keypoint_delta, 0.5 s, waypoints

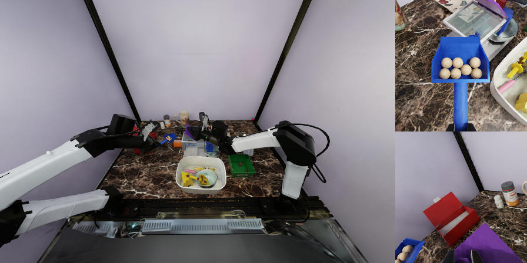R -45 401 498, -83 1 57, 51 43 74, 16. L -206 415 388, 55 65 52, 68 0 -73, 12. Camera 643, 0 65 76, 100 0 0

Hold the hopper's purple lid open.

R516518500511444499497447492 L542497532487515490506516474
